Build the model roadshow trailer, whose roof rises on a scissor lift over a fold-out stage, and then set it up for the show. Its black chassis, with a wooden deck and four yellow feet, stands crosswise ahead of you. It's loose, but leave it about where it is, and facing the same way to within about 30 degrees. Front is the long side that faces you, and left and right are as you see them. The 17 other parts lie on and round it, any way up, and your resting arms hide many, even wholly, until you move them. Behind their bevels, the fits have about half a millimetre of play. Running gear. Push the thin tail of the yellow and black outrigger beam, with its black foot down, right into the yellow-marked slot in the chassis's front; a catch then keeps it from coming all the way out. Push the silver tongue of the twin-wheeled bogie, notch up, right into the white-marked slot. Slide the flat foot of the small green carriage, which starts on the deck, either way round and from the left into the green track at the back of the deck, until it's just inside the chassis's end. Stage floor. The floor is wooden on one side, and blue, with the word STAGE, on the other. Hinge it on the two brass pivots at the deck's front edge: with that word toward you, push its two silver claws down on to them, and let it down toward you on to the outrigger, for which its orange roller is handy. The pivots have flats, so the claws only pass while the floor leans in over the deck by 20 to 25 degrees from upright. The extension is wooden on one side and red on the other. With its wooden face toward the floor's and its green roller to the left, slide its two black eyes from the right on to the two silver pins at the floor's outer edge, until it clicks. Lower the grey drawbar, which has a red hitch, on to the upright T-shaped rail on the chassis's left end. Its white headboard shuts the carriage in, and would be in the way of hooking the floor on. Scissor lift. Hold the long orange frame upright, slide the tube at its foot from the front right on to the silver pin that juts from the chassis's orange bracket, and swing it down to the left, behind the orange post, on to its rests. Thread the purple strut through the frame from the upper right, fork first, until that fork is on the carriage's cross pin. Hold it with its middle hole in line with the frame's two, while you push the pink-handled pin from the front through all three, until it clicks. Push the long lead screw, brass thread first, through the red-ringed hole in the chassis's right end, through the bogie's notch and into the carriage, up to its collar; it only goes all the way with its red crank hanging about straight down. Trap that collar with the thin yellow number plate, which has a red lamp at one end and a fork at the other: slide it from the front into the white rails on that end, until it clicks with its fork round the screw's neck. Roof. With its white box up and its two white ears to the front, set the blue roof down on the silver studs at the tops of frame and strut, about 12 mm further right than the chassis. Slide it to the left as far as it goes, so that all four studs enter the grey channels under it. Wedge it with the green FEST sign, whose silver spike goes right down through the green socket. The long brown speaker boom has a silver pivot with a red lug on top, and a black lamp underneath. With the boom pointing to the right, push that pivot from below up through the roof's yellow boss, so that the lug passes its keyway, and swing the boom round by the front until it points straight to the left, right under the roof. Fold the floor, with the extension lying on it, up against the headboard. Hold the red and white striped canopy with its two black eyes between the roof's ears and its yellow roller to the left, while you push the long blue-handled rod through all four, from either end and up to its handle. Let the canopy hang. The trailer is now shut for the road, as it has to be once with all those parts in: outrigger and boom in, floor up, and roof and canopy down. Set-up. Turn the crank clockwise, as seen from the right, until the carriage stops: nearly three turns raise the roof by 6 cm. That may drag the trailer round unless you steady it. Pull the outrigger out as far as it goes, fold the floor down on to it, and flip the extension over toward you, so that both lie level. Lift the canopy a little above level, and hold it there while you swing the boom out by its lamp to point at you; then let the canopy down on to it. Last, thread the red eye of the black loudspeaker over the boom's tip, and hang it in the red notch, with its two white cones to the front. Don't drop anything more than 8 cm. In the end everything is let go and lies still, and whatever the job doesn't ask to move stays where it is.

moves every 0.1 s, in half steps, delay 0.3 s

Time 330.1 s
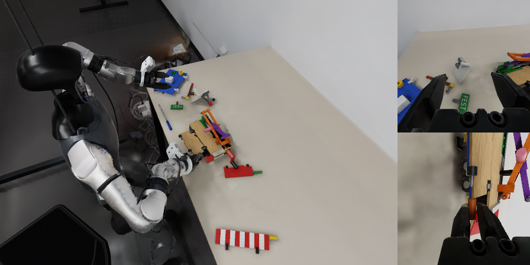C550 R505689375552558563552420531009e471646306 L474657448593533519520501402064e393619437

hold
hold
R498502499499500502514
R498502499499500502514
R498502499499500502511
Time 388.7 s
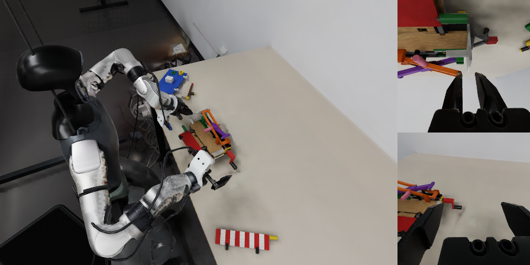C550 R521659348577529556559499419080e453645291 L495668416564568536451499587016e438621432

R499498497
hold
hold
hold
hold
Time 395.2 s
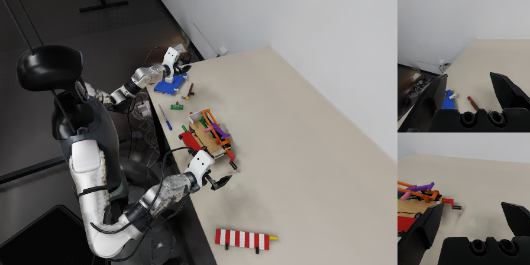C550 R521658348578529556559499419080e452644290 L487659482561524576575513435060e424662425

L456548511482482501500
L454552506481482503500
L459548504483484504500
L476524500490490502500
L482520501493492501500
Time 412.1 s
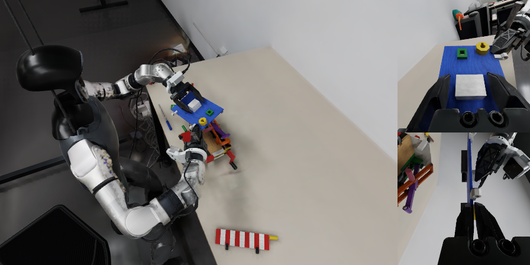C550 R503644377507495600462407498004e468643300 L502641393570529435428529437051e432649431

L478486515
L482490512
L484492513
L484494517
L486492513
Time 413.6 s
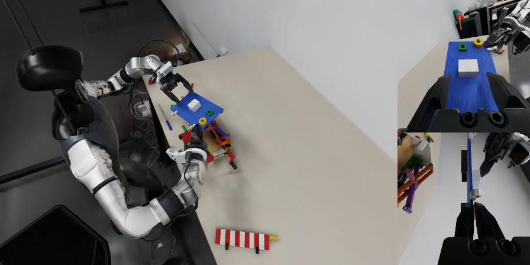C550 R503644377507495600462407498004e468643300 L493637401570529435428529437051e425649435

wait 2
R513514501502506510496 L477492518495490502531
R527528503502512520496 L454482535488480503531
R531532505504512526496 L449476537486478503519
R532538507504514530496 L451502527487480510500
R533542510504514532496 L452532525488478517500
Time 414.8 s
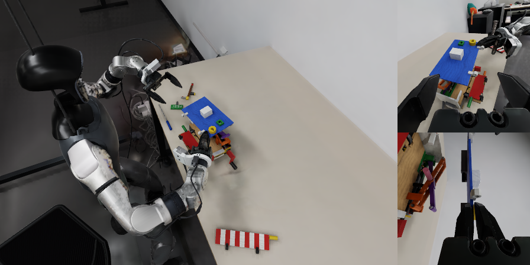C550 R511655378521497598487401500004e468648304 L480642410578531446440513421082e411654435

R506546507502502510496 L494568513480480515500
R502538505 L499556513483484510500
R498520506 L513554516480482506500
R495502507 L524562521475480502500
R494496508 L535578515473478501500
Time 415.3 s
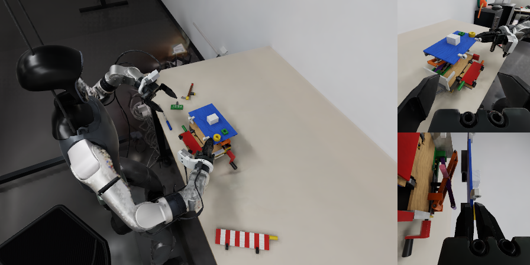C550 R514666378527499596500400499004e468652307 L476656411580536451450494414082e404661430

R493494510 L539576510479480498500
R494494508 L538568503484484497500
R494494508 L524546500492492499500
R495496507 L519538495494494498500
R496496505 L518536493494496498500
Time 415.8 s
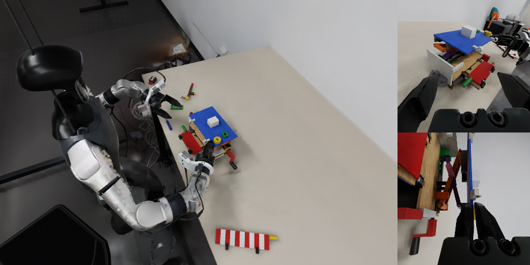C550 R514666378527499596500400499004e469652308 L483669414587526458463478410082e403668422

R498498504 L519534491493496497500
L517532492
L514524488496500498500
L512522488496500498500
L510518487
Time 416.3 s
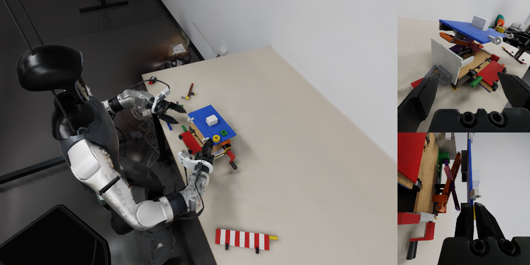C550 R514666379525498597499400499004e469652308 L487677415590523462468474409082e404671418

L509518489496500498500
L509516489
L507514488497500497500
L506510487
L504504486
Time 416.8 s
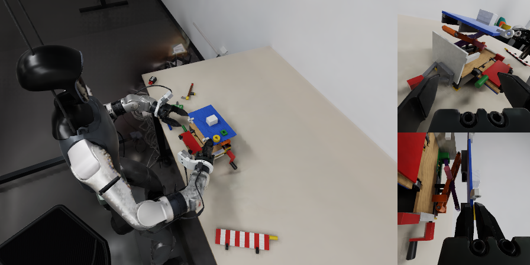C550 R514666379526499597499400499004e469652308 L489680415591521463470472409082e406672416

L501504487
L500502485
L499502487
L499502487
L500502489
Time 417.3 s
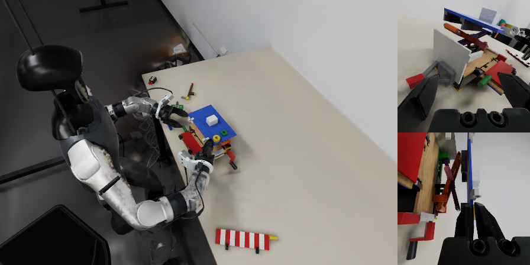C550 R514666379526499597499400499004e469652308 L490681415591520464470472409082e406673415

L499500493
L500500496
hold
hold
hold
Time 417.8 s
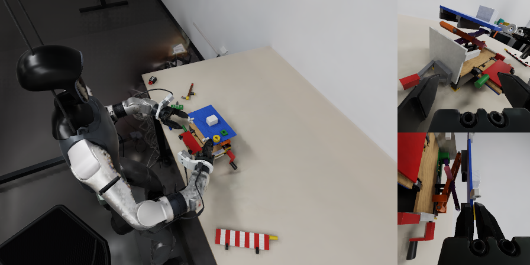C550 R514666379526499597499400499004e469652309 L490681413591519463469472409082e406673415

R499502502
R499504502
R499508502
R500510500499502502496
R500512500
R500514500
R500518500
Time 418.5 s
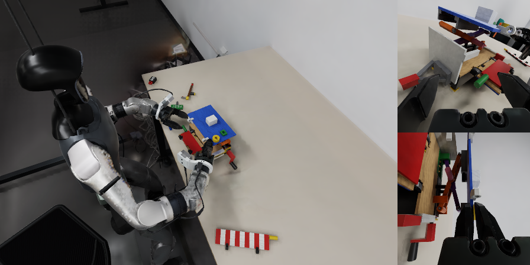C550 R514667380525499597499400499004e469653309 L490681413591519463469472409082e406673415

R501518498
R501512498
R501504498
hold
hold
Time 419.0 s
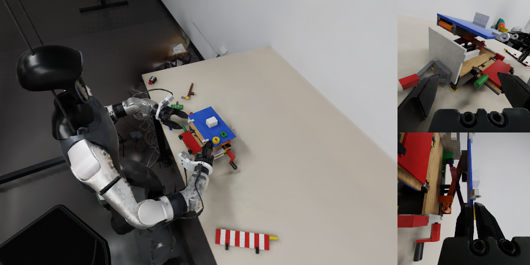C550 R514669380526499596500400499004e469653310 L490681413591519463469472409082e406673415

R500504500
R498508499497500501496
R498508499
R497508501
R497508503
R493508506
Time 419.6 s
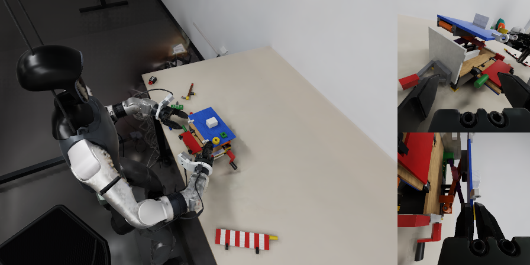C550 R514669380526499596500400499004e469654310 L490681413591519463469472409082e406673415

R493508506
R493508506
R493508506
R493508506
R494510504
R496510500
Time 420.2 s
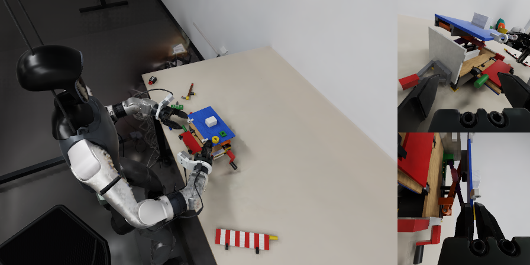C550 R513669381526499597499400499004e469654310 L490681413591519463469472409082e406673415

R496510498
R496508498
R496508498
R496508498
R498508499
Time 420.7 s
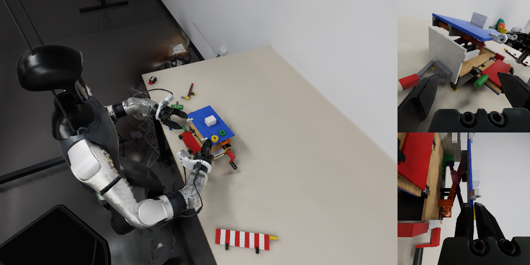C550 R513669382526498596499400499004e468654310 L490681413591519463469472409082e406673415

R498506499
R498506499
R498506499
R498504499
R498504499
R500504500
R500504500
R501504498
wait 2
R499502502
R498502504
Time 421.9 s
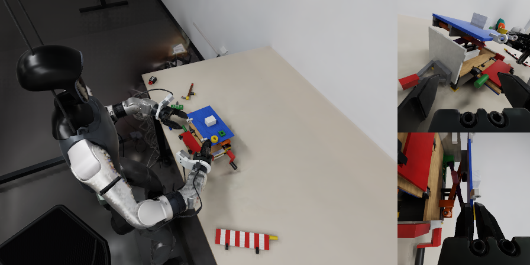C550 R512670382526498596500400498004e468654310 L490681413591519463469472409082e406673415

R498500506
R497500507
R495500507
R495502507
R496502505
R497502503
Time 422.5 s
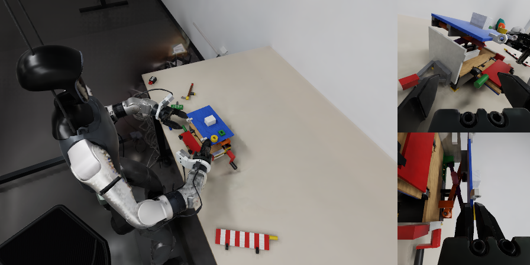C550 R512669382526499596500400499004e468654310 L490681413591519463469472409082e406673415

R498502504
R498502504
R498502504
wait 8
R498500504499498502514
R498500504499498502512
R497498503502498501508
R499490502
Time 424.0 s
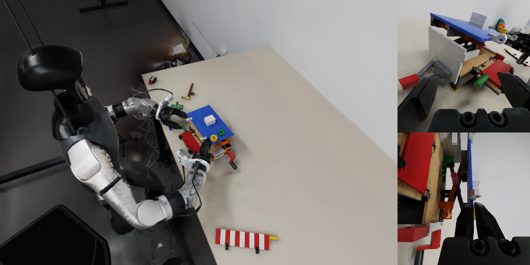C550 R512670382527500596500400500007e468655310 L490681413591519463469472409082e406673415

R499490502
R500490500
R498490488
R497492477
R497492471
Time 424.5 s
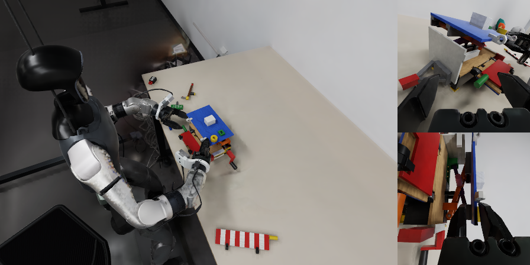C550 R511671383525502597501400501015e468654309 L490681413591519463469472409082e406673415

R502490481
R503490484
R502490481
R501492478
R502490479
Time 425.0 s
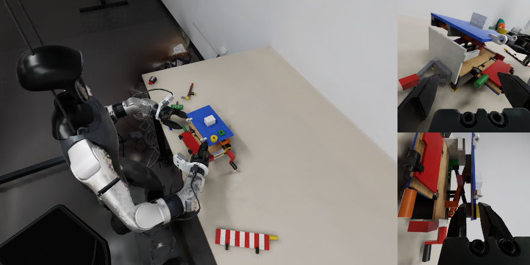C550 R510671379524502597501400501015e467654307 L490681413591519463469472409082e406673415

R502490479
R503490482
R505492489
R505492493
R507492494
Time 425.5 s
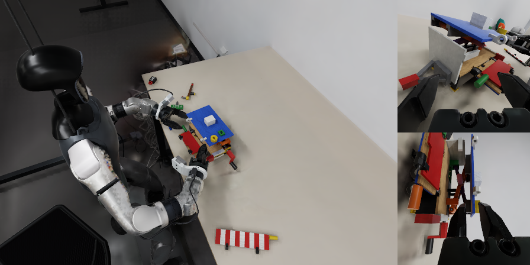C550 R509671376524502597501400501015e466653305 L490681413591519463469472409082e406673415

R507492494
R507494494
R506494496
R503496497
hold
hold
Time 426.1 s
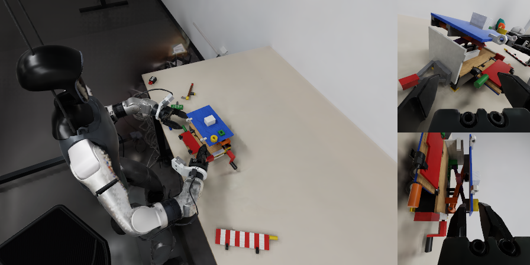C550 R509670375525500597501400500015e465653305 L490681413591519463469472409082e406673415

hold
hold
R510488482502510505500 L481504524508494508470
R519476467504520511500 L464508548514490513470
R527464457505526513500 L451508568519486517482
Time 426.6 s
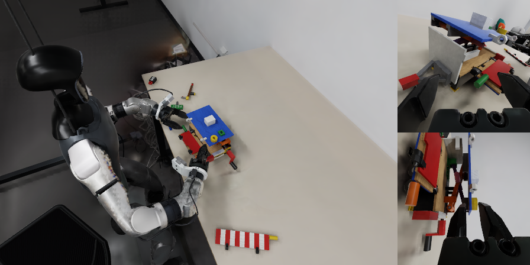C550 R509670375525500597501400500015e465652304 L490681413591519463469472409082e405672415

R519470476505518509500 L469500546513490510500
R519470476505516509500 L472506549511490509500
R520470469505520513500 L473514558513488510500
R524466460506524516500 L465524576516486513500
R516472474506516511500 L475516557511488509500
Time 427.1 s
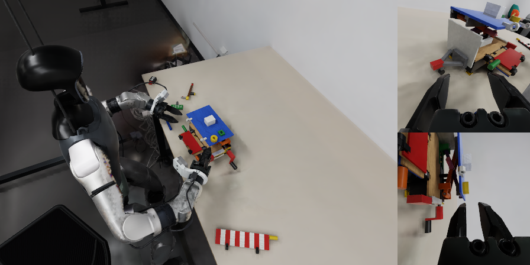C550 R513665368539500592508400497015e461650299 L483683422590531471477479405053e400670418

R512476477505514513500 L475516559513488510500
R510480476505516518500 L470518565515488511500
R511476470506518522500 L462524582519486512500
R508482482505512513500 L474516561512490507500
R505484485506510516500 L469510561513490510500
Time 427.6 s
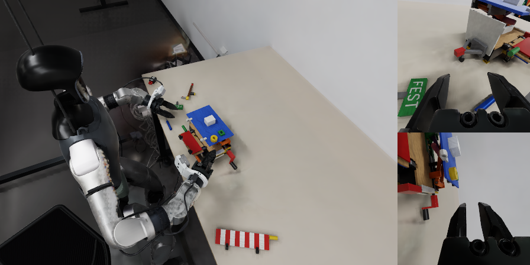C550 R517660361552504585521403491015e458646294 L476688436589542483486488402053e397667422

R503490484506512520500 L462508568517488512500
R502488479509514526500 L455506585520486513500
R503490488506510516500 L467504560514488508500
R503492488508510521500 L482500536507492503500
R500496485511514531500 L491498516
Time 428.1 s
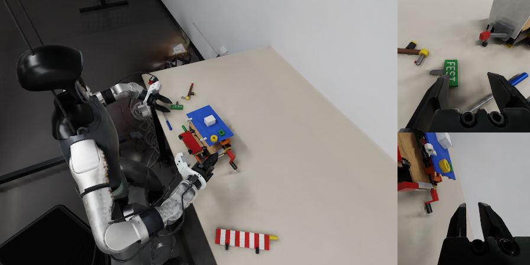C550 R517657357559508580534407484015e455643291 L470691449586550493493498400053e395665424

R501498483514518539500 L493498512
R502498486518518538500 L493498510
R504500486521518537500 L495498511
R507502483522520536500 L496498509
R512502483523522532500 L498500506
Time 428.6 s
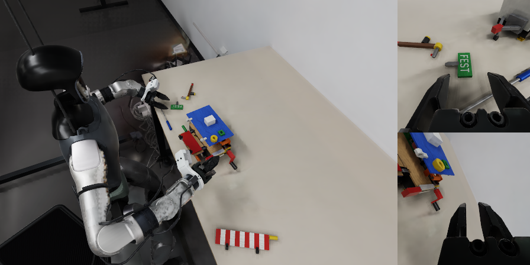C550 R518657354565515574552420470015e453641290 L468691451586551496495500400053e394664425

R514502482524524530500
R518504479527526529500
R520506478527528529500
R523506477527528527500
R523504477528528525500
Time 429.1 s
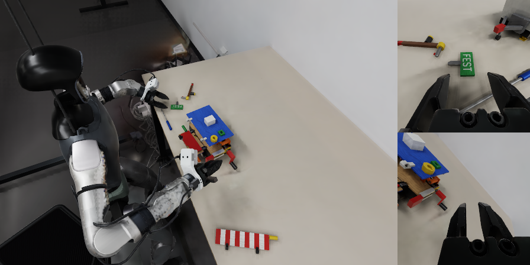C550 R520657351572519567562440449015e452641289 L468691452586551497496500400053e394664425

R522502479529528523500
R519502482531526524500
R511500490529522528500
R503500493530518531500
R496496500522510525500
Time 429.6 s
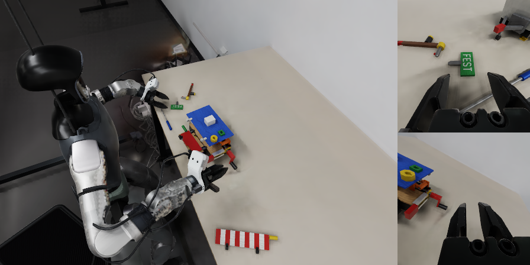C550 R524659346581521555559467426015e452644290 L468691452586551497496500400053e394664425

R489494504517502516500
R488492508512498512500
R489492506510498511500
R486494507508498512500
R489496504507498509500
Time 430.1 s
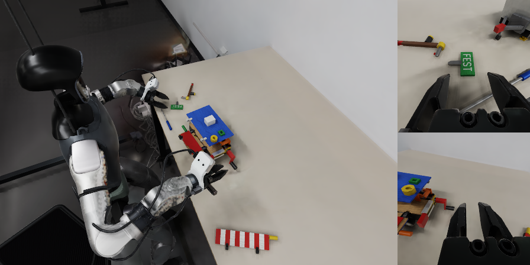C550 R523659347580527554557491419015e452645291 L468691452586551497496500400053e394664425

R496498500
hold
R502498496
R502500496
R502500496
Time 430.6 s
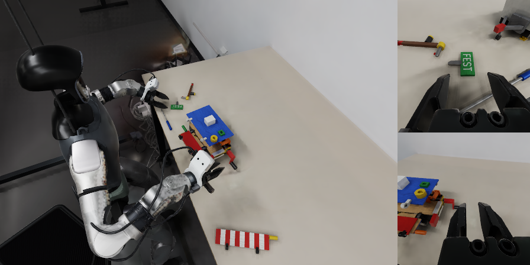C550 R521658348577529556559499419015e452645290 L468691452586551497496500400053e394664425

hold
hold
hold
hold
hold
L510508502501500503500
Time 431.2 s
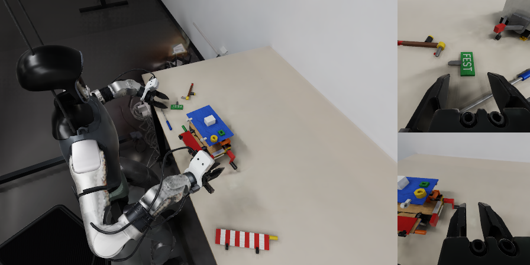C550 R521658348578529556559499419015e452645290 L468691452586551497496500400053e394664425

L519516502
L522522501
L518522499501500503500
L512514498
L512510497
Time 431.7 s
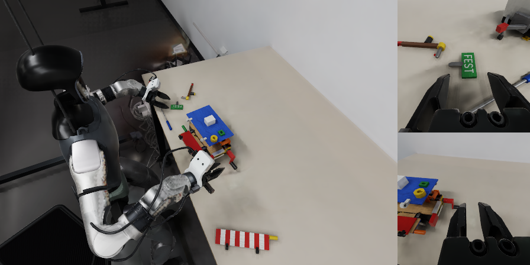C550 R521658348578529556559499419015e452645290 L470693452585552497496501400053e396664426

L515508496
L518510495
L518510495
L518510495
L512506497
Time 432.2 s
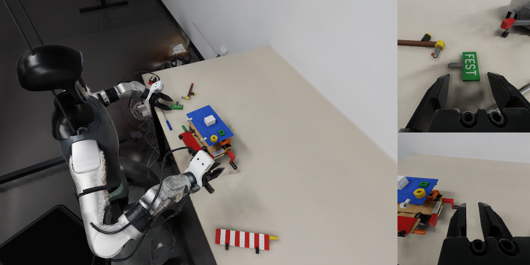C550 R521658348578529556559499419015e452645290 L473695453585553498496502400053e399665426

L506504496
L504500495
L505498493
L504500495
L505500493
